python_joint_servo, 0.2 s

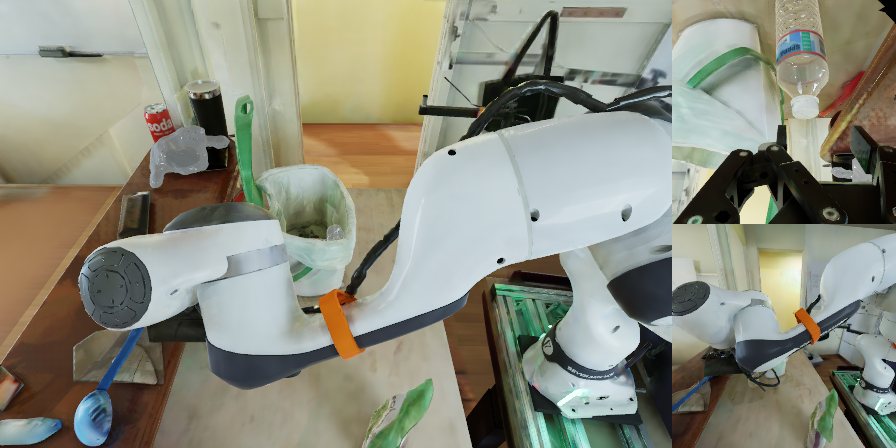R joints 44 30 -36 -86 -29 106 104, 684 20 240, 11 -69 -71, 99 13 3, 57. Camera 439 406 726, 10 -71 -69, -99 -14 0
arm.servo_j([0.776, 0.523, -0.629, -1.504, -0.509, 1.858, 1.822])
arm.gripper.move(0.057)

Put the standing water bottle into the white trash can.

arm.servo_j([0.759, 0.567, -0.623, -1.455, -0.479, 1.806, 1.814])
